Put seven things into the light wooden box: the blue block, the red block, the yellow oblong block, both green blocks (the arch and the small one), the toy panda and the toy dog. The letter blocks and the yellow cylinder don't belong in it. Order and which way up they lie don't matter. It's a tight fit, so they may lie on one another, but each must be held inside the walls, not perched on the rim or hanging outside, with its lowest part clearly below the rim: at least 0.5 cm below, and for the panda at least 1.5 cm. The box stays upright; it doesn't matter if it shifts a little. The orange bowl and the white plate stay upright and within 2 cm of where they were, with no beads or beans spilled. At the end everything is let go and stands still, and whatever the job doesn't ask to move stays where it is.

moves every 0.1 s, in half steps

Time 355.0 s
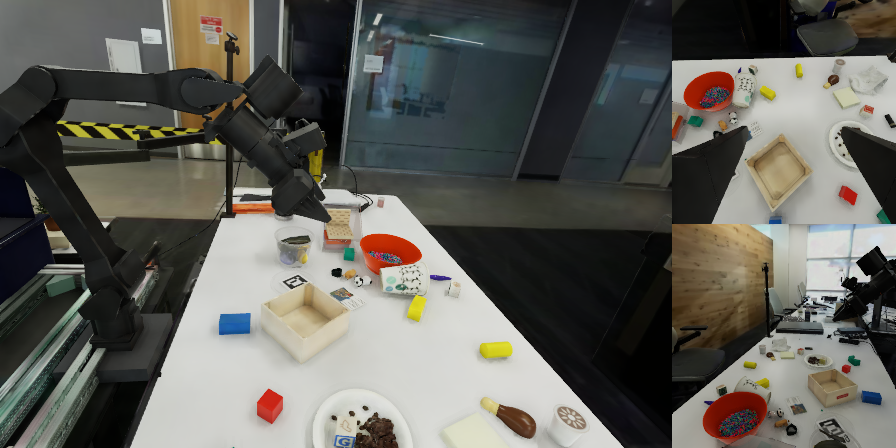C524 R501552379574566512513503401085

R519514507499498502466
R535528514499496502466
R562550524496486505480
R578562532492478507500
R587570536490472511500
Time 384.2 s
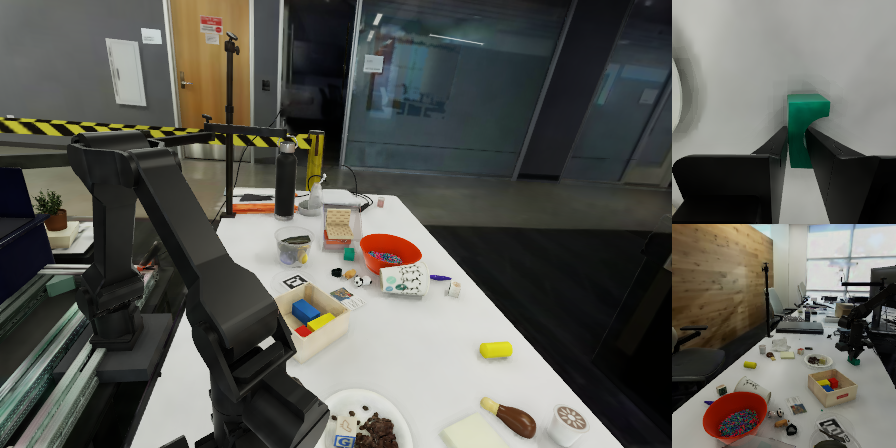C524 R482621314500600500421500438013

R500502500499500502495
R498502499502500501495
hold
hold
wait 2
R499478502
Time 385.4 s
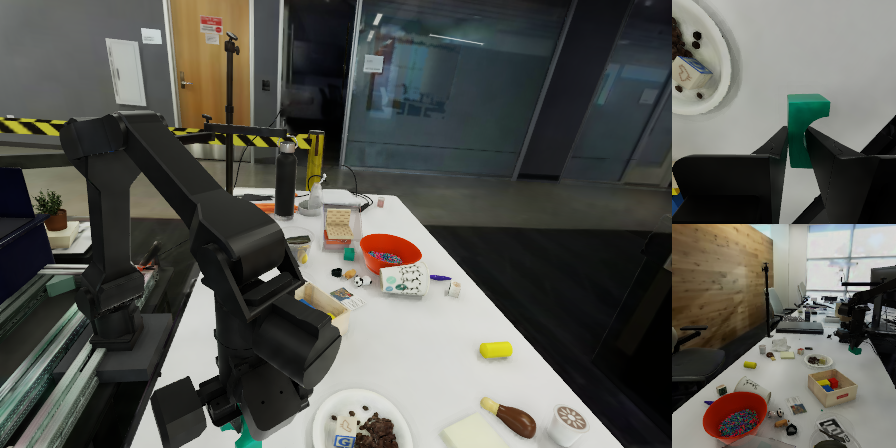C524 R483603322501600500421501439013

R513476614502498492490
R513482614502498492490
R513490614503496493490
R513492614503498493490
R511496613505498494490
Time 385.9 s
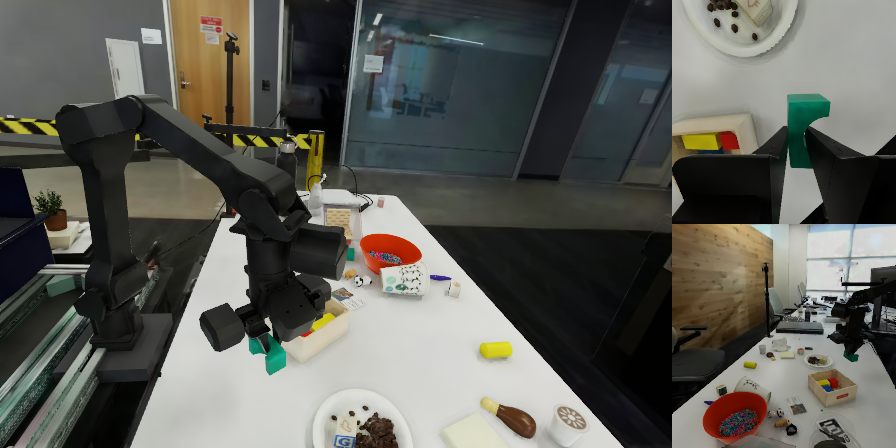C524 R486600350506600502423506437013

R512496616507496494490
R513498614507492494490
R513502614506492496490
R513506610506488496490
R512508607506484496490
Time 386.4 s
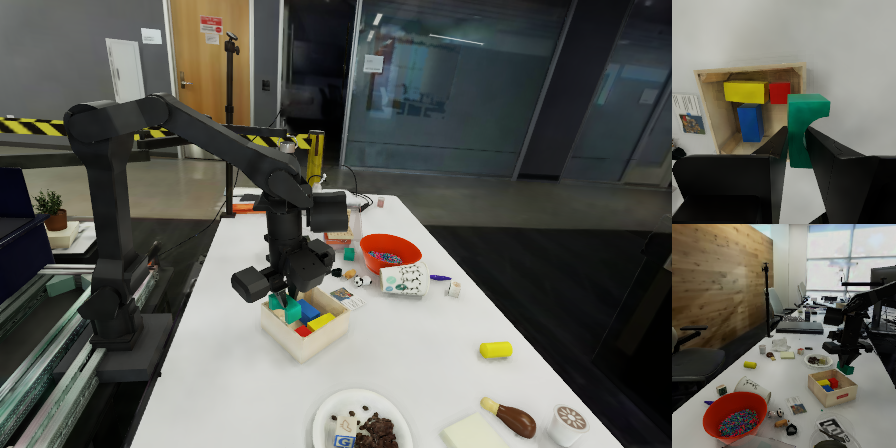C524 R488601378508599507428511431013

R510506578504488497490
R507504552503494499490
R505502522
R503500508
hold
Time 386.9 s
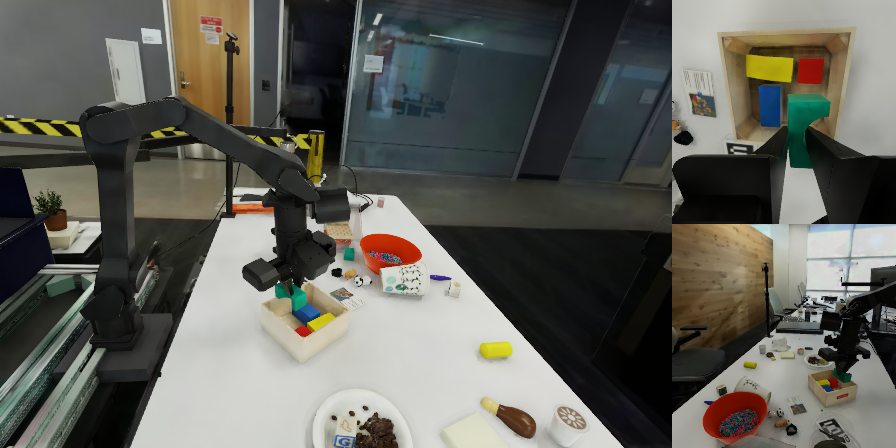C524 R489602387508599509431512429013

R502496501
hold
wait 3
R499520502
R501538503
R502552501
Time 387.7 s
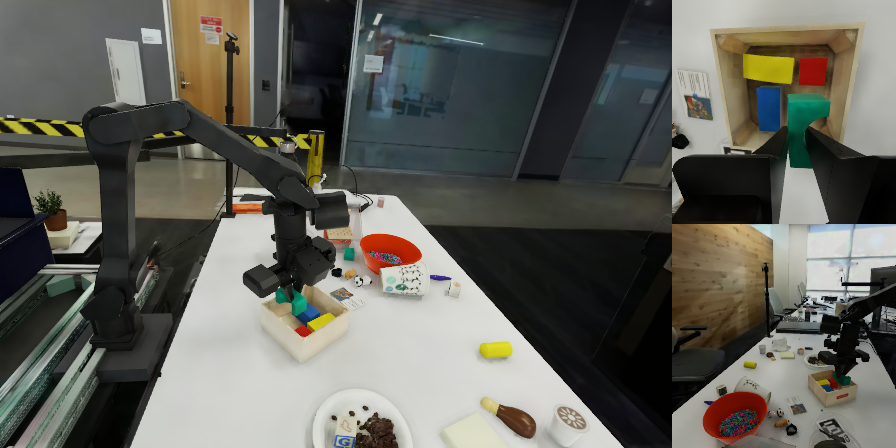C524 R490606388509599509431513429013

R501556498
R500554500
R500550500
R502536501
R500526500
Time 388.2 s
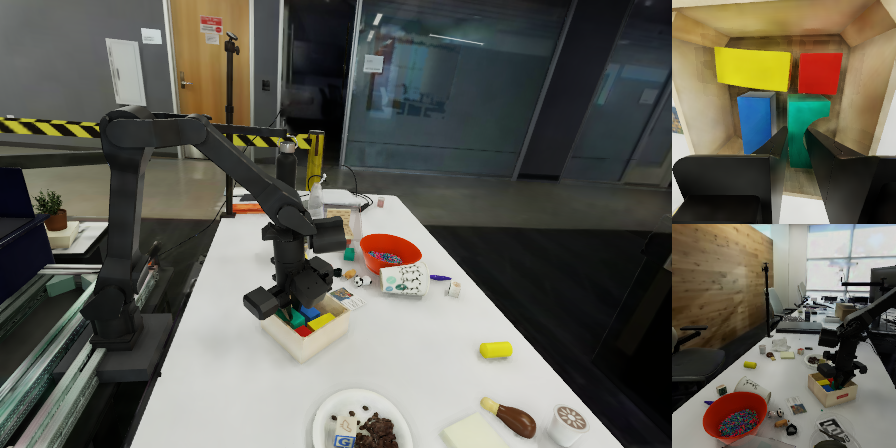C524 R490618387509599509431513429013

R500512500500500500514
R500506500500500500510
R498502499499500502509
hold
hold
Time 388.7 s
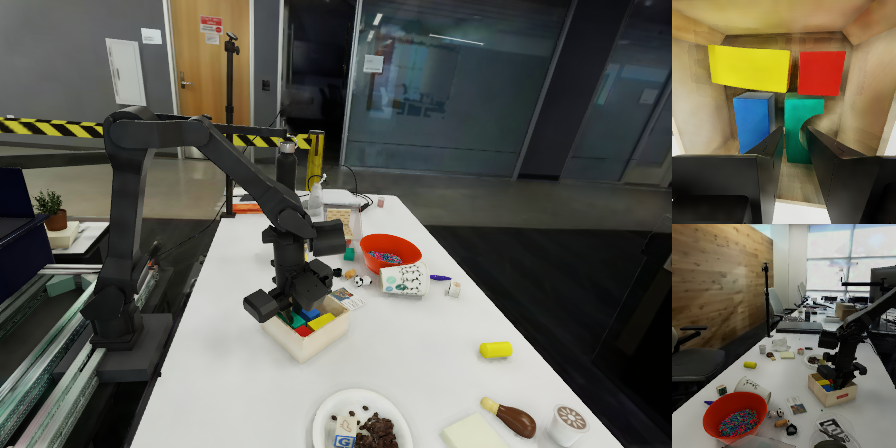C524 R489619387508599509431512429020

hold
hold
R500476500
R500452500
R506414507501494498515
R508390515499488497515
